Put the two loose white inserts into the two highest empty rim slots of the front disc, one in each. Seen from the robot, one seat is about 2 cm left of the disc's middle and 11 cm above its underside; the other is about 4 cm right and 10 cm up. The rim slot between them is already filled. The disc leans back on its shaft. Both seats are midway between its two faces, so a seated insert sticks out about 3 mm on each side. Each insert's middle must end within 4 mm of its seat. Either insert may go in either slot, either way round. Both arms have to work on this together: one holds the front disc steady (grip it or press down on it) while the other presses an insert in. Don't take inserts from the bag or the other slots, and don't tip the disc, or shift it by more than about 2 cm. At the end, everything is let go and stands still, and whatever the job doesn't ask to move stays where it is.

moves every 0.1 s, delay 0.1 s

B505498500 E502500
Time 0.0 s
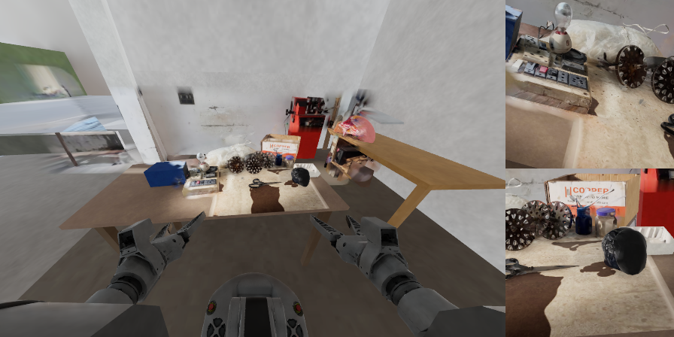C532 R571603336497535594600502502119e553563173 L444608334502539592594468512119e459562171 E500533

B509496502
B514494503
B517492503
B519491504
B519491504
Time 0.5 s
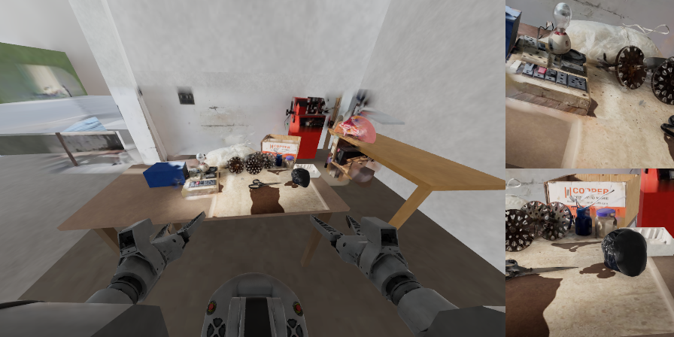C532 R571602338498535594600502502119e551562175 L444607337502539592594468511119e458561174 E500533

B520491504
B520491504
B520491504
B520491504
B520491504
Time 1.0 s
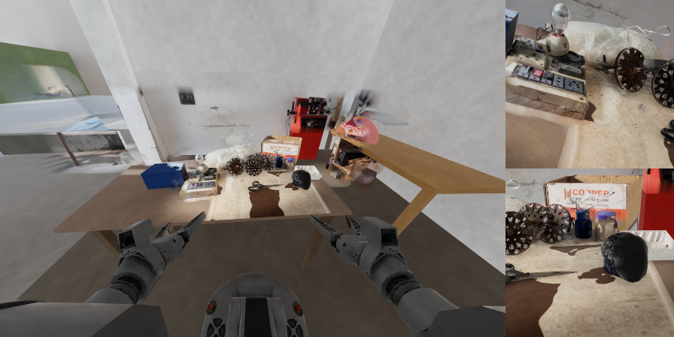C531 R570602337496535594600502503119e553561174 L443606334501539592594468513119e460560171 E500533

B519490504
B519490504
B519490504
B520491504
B520491504
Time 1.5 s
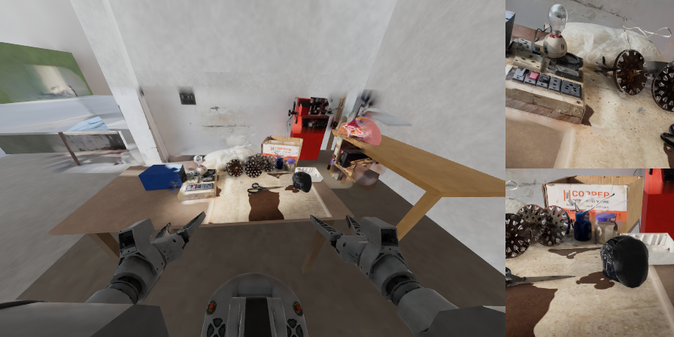C532 R572600337497535594600502502119e553559174 L445604335502539592594468512119e460558173 E500533

B520491504
B520491504
B520490504
B520490504
B520490504
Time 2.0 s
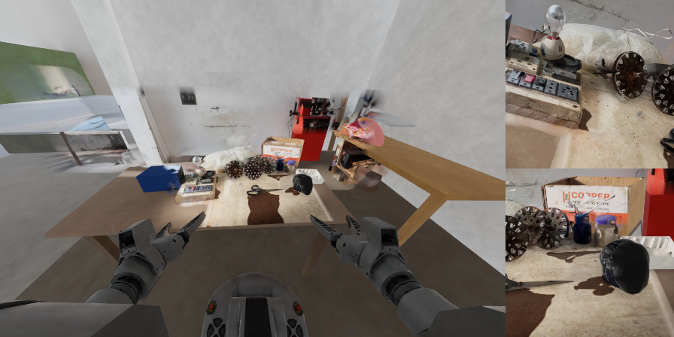C532 R569603337498535594600502502119e549563173 L441608336502539592594468512119e456562173 E500533

B519491504
B519491504
B519491504
B519491504
B520490504
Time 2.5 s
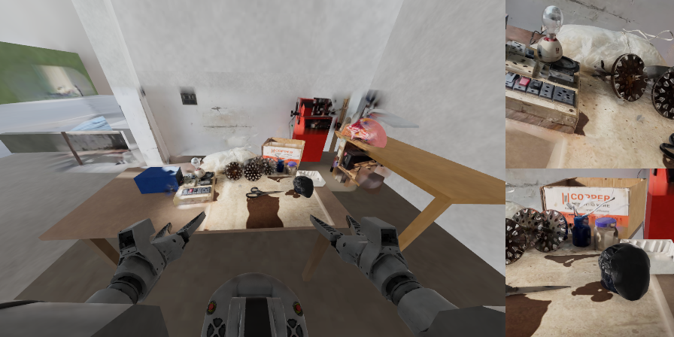C533 R569606334498535594600502501119e549565171 L442610334503539592594468511119e455564171 E500533

B520490504
B520490504
B520490504
B520491504
B520491504
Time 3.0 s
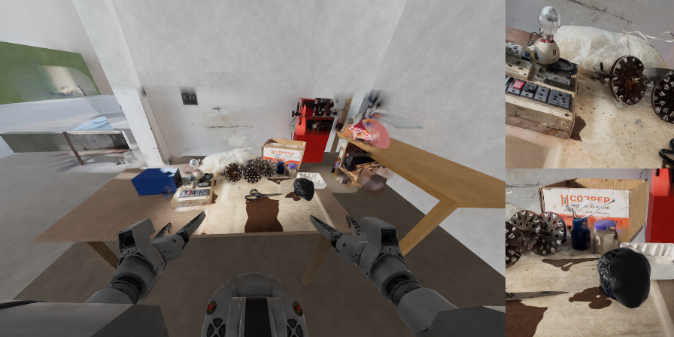C532 R570603336497535594600502502119e551562173 L442607335502539592594468512119e457561172 E500533

B520491504
B519491504
B519491504
B519490505
B520490504
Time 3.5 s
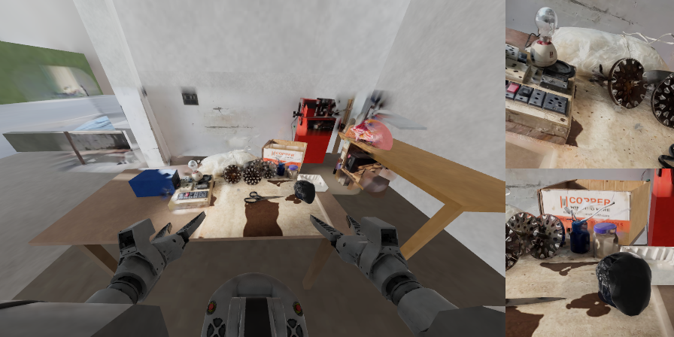C533 R570605334498535594600502501119e550565170 L443610333502539592594468511119e457564170 E500533

B520490504
B520490504
B520491504
B520491504
B519491504
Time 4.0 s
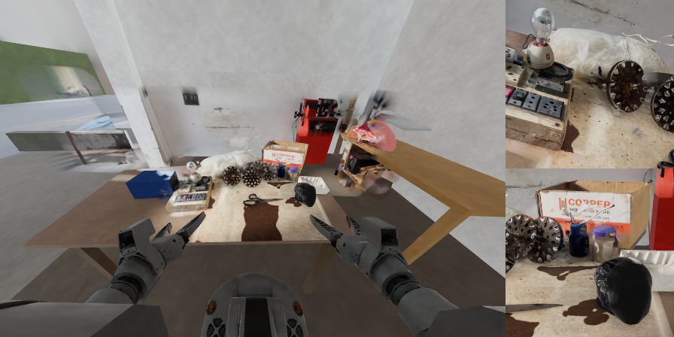C532 R570606336497535594600502502119e551566172 L442611334502539592594468512119e458565171 E500533

B519491504
B519490504
B520490504
B520490504
B520491504
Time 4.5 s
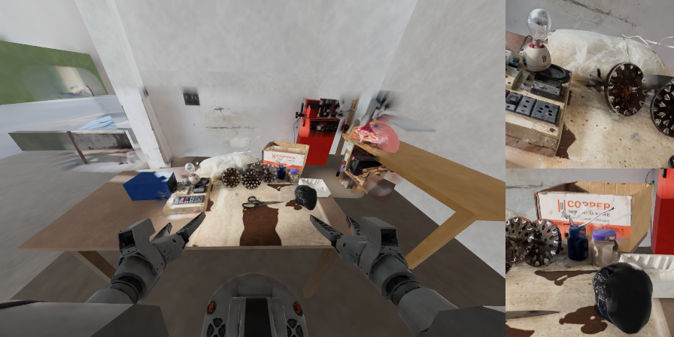C532 R567605339497535594600502502119e548564176 L440609338502539592594468512119e455563175 E500533

B520491504
B520491504
B519491504
B519490504
B519490504
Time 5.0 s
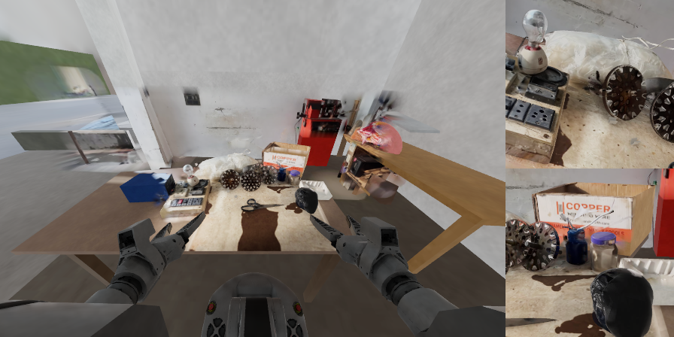C532 R571605335497535594600502502119e552564172 L443609333502539592594468512119e459563170 E500533

B520490505
B520490504
B520491504
B520491504
B519491504
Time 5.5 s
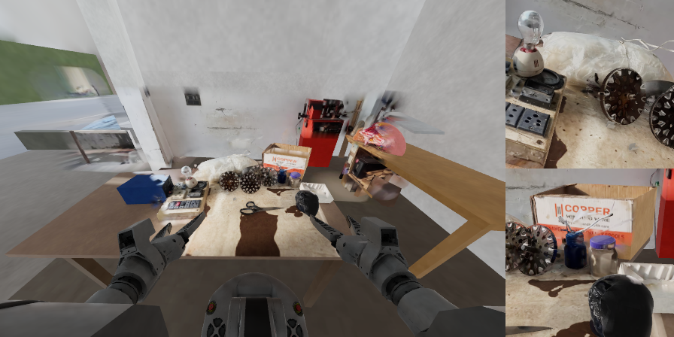C532 R566604336497535594600502503119e548564172 L438609334501539592594468512119e454563171 E500533

B519491504
B519490504
B519490504
B520490504
B520490504
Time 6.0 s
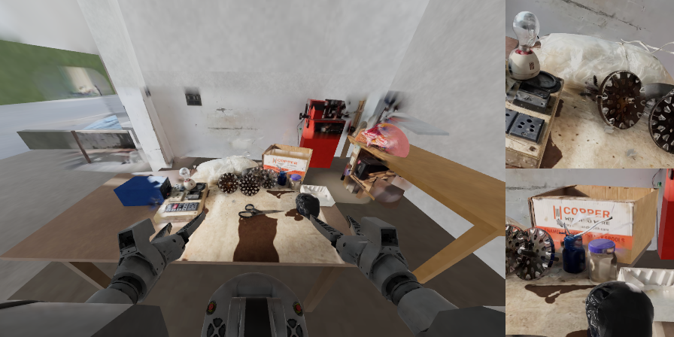C532 R569604337496535594600502503119e552563174 L441608334501539592594468513119e458562172 E500533

B520491504
B520491504
B520491504
B519491504
B519490504
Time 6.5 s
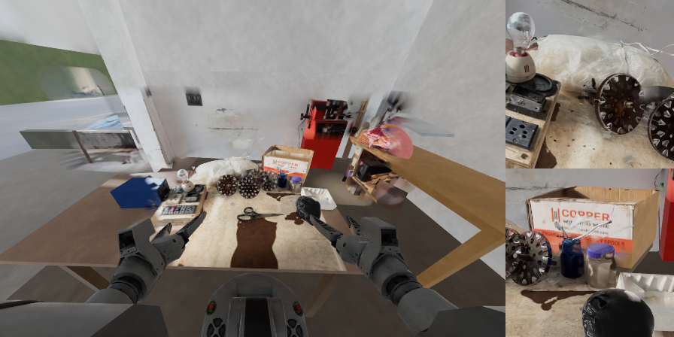C532 R570603335498535594600502502119e550562172 L442607334502539592594468512119e456561171 E500533

B519490505
B519490504
B520490504
B520491504
B520491504
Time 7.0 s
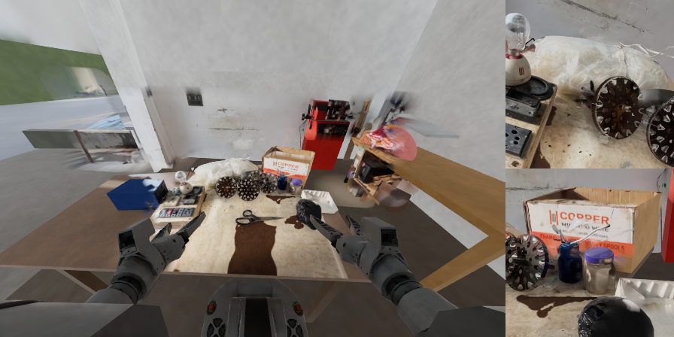C532 R571604336497535594600502503119e554564173 L444608334501539592594468513119e460563171 E500533

B520491504
B515492503
B510494502
B506496501
hold
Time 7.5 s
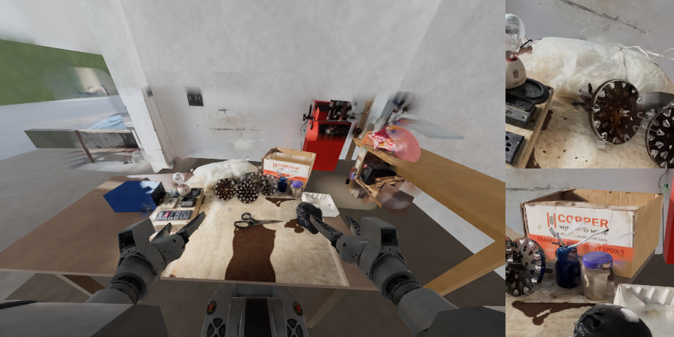C532 R573602334499535594600502501119e552562170 L445606334503539592594468511119e458561171 E500533

hold
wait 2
R489505509501498498495 L501505507500505502495
R477510518503496495495 L503510514501510503495
R473511523504495493494 L506512519501512503494e456527516
R484505515503496496494 L504507514501507502494e461514510
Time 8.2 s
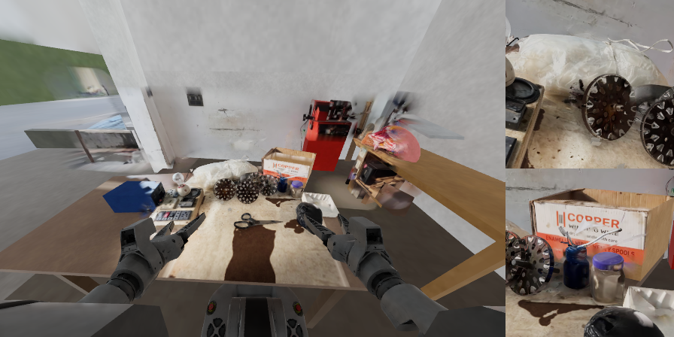C532 R567605337497533594600498504113e554565172 L446609336510539592595470502113e453565173 E500533

R484504516503496496494 L504508513501507503494
R477508520503496495494 L503510515501510503494
R473510523504495494494 L504511519501512504494
R484505516503497496494 L503507513501507502494
R484505516503497495494 L503507513501507502494
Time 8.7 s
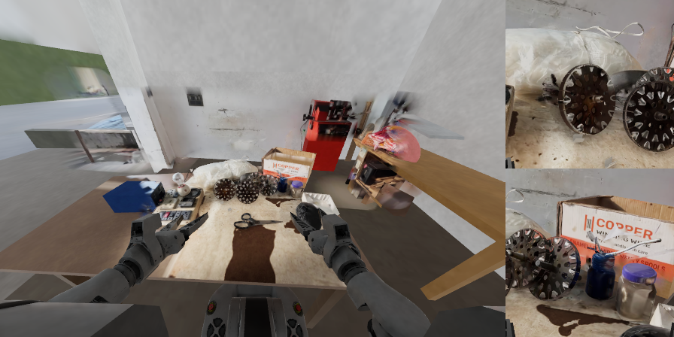C532 R554611348491530595599490513101e559576180 L445615344521539590596475489100e437575181 E500533

R478508520503496494494 L503510515501510503494e470511521
R473509523504495494494 L503511519501512504494
R485504516503497496494 L502506513501508503494
R485504517503497496494 L501505513501507503494
R478508521503496494494 L502509516501510503494
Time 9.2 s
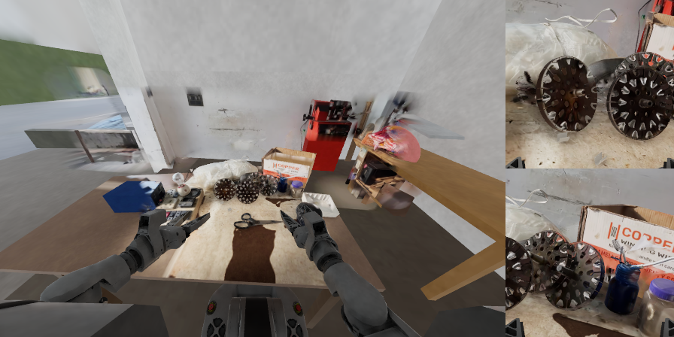C532 R543615355487527595597482519089e561584188 L447620350532539586594480474087e425580190 E500533

R473510524504495493494 L501511520501511504494
R485504516503497496494 L499505514501507503494
R485504516503497496494 L500505514502507503494
R478507520504495494494 L501509516502510504494
R473509524504495493494 L501511519501511505494
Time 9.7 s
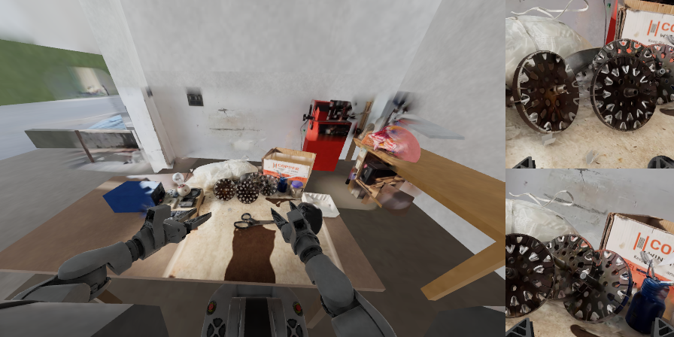C532 R532620364482524595593473525077e562591197 L448624356544539581590484459074e415582201 E500533

R484504517503497496494 L500506514501507503494
R485504517503497496494 L500506514501507503494
R479507520504496494494 L502510516501510504494
R474508524504495494494 L501510520502511505494
R485503517503497496494 L499504514502507503494
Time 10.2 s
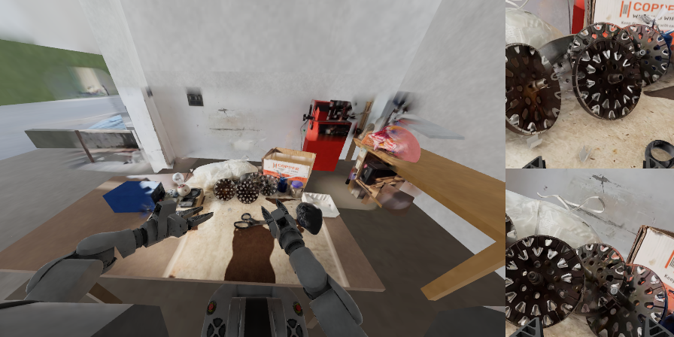C532 R521626372476521595588463530064e562597207 L450630363555541573582490444061e405583214 E500533

R485504517503497496494 L499505515502507503494
R478508521504496495494 L502511517501510504494
R474509525504495494494 L501512521501511505494
R484503517503497496494 L498505516502506503494
R486503518503498496494 L500507518502506503494
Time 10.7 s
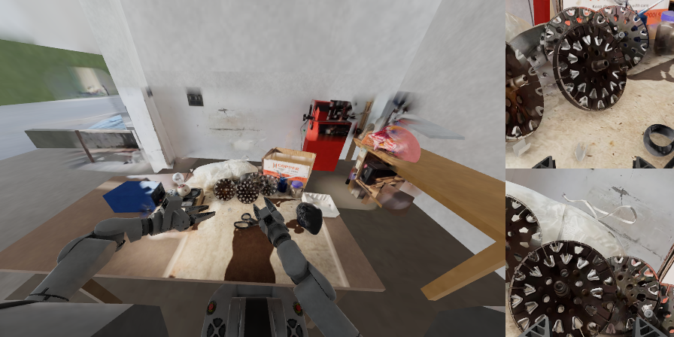C532 R510631381471519594583455534052e561601219 L452635370563543564573495431048e399582230 E500533

R480508522503497495494 L506516520501509503494
R478509525504496495494 L503515524502510504494
R486503519503498497494 L499507519502506503494
R491503517502499498494 L501506515502502502494
R492505517502499499494 L506511511501501501494
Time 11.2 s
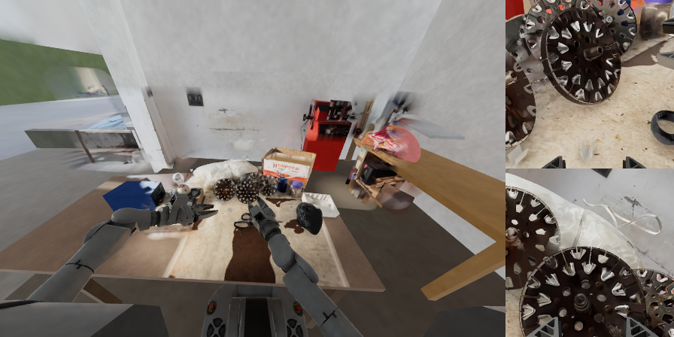C532 R502635388468518593578449537041e559604228 L454642376569545556564498423036e398582244 E500533

R494505516 L506511510501500500494
R495503513 L504508510501500500494
R495502511 L503507508500500501495
R495502509 L502505507
R496501507500500499500 L501505506
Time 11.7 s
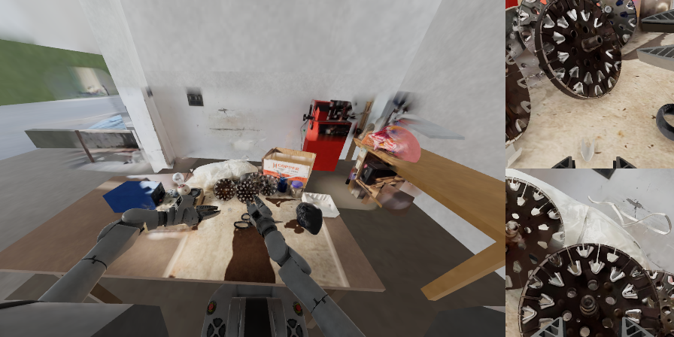C532 R499639395467517593577448537035e557604236 L458647380570546555562499422024e400584249 E500533

R497500506 L501505505
R498501506 L501504505
R498502506 L501504505
R497501506 L501504505
R498499505 L500503505
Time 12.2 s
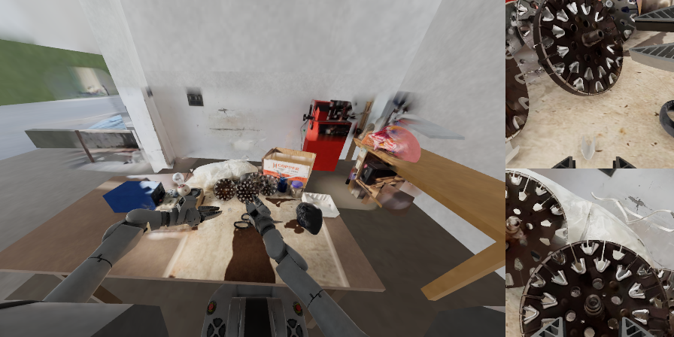C532 R498641397467518593576447537035e556604238 L459649381570546555562499422024e401585250 E500533

R499498504 L499501504
R500497503 L499500503
R500497502 L499500502
R500497502 L499500502
R500497502 L499500502
R500498501
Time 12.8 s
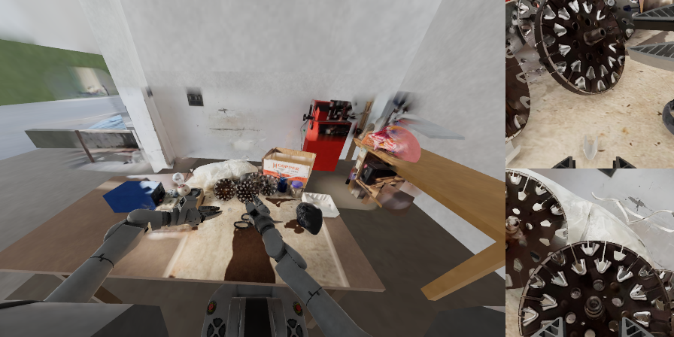C532 R498641398467518593576447537035e555604240 L459650382570546555562499422024e402585252 E500533

hold
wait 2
R497500507 L508506508500502500500
R496501512 L515511514500504500500
R496501513 L514508516501504499500
R496501511 L511504515
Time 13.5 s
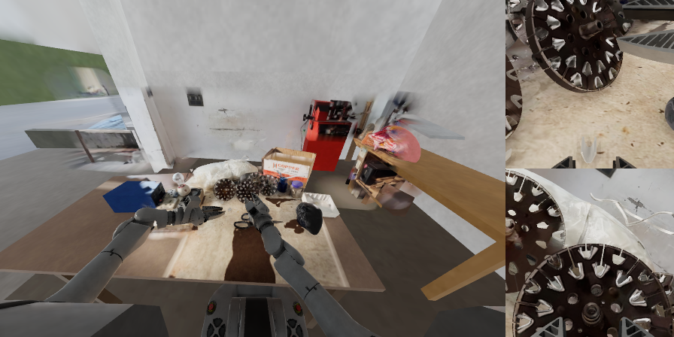C532 R497640401467517593576447537035e554604242 L463653385571546553560499420024e403586257 E500533

R497501506 L506502508
R497501506 L506502505
R497502508 L506505505
R497502508 L506505505
R498501507 L505503505
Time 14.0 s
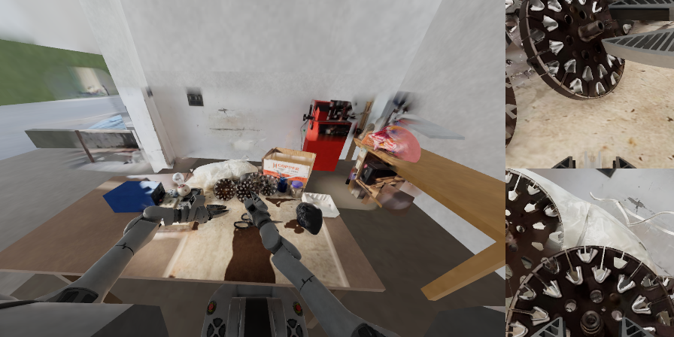C532 R495641405467517593576447537035e553604246 L467655389572545552559500419024e406586262 E500533

R498501506 L504503504
R498501503 L502502502
R498501503 L501502502
R498502504 L502503502
R498502505 L503503503
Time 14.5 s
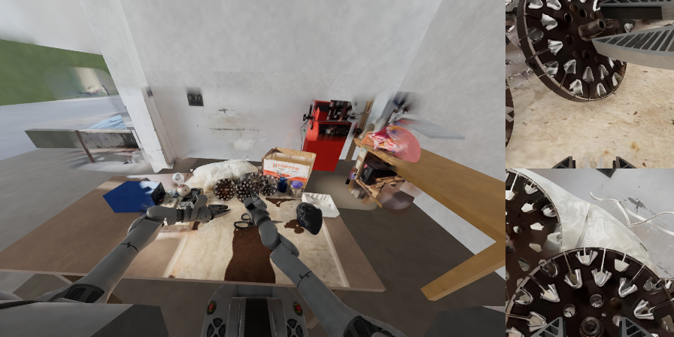C532 R495641407467517593576447537035e552603249 L469656390572545552559500419024e407587264 E500533

R498501504 L502502503
R499501502 L501501502
hold
hold
hold
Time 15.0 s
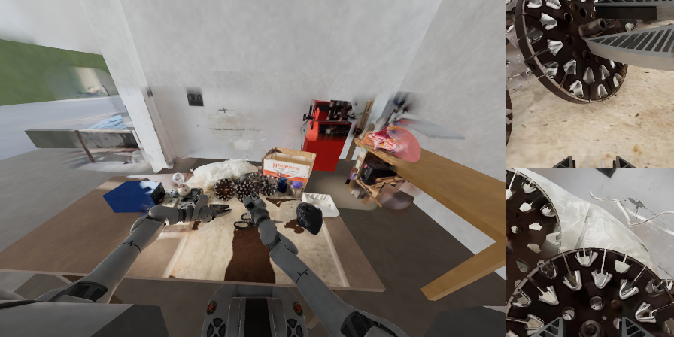C532 R494642408467517593576447537035e551603250 L470657391572545552559500419024e408587265 E500533

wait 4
R500500500501500500495 L500500500500500500495
R500500500501500500495 L500500500500500500495
R500500500500500500494 L500500500500500500494
R500500501500500500494 L500500500500500500494
R500501500500500500494 L500500500500500500494
R500501500500500500494 L500500500500500500495
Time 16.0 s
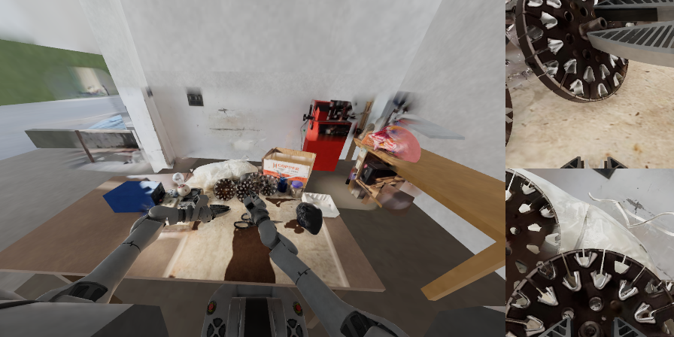C532 R494641409468517593577447536024e551603251 L470657391572545552559500419012e408587265 E500533

R500500500500500500494 L500500500500500500495
R500500500500500500494 L500500500500500500495
R500500500500500500494 L500500500500500500495
R500500500500500500494 L500500500500500500495
R500500500500500500495 L500500500500500500495
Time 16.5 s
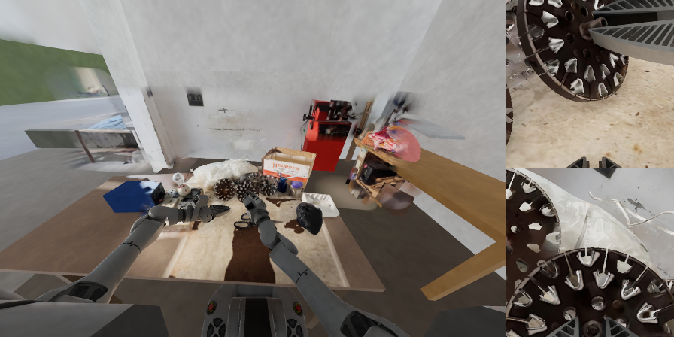C532 R494642408468517593577447536014e551603251 L469657391572545552559500419006e408587265 E500533

R500500500500500500495 L500500500500500500507
R500500500500500500495
R500500500500500500507
hold
hold
